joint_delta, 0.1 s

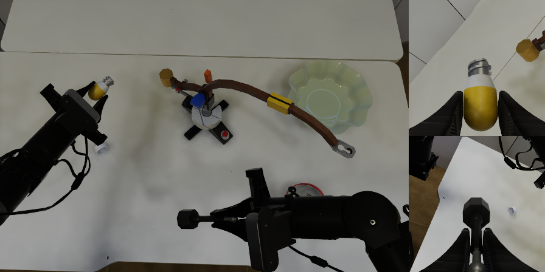R joints 24 76 -60 58 63 -111, 195 -34 306, 0 84 -54, 90 23 36, 8. L joints -4 86 -45 38 -21 10, 434 233 237, 90 -27 -34, -44 -66 -61, 28. Camera 106 -16 863, 38 3 -93, 9 -100 0

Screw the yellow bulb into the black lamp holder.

R508501527536474468492 L490461561573404452496
